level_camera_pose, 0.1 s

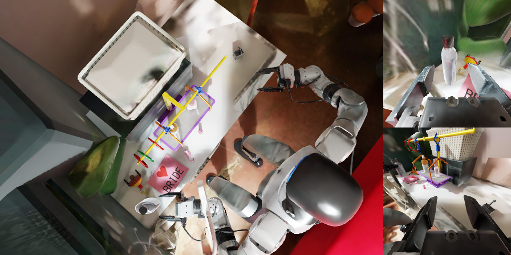R 234 1043 303, -98 18 -6, -6 2 100, 50. L -95 1078 -120, -99 16 -2, -2 -1 100, 61. Camera 1170, 0 99 14, 100 0 0
R559761326402518494494502600050 L476769220401516498498499600061

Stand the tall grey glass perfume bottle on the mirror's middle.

L476770219402517497497501600061
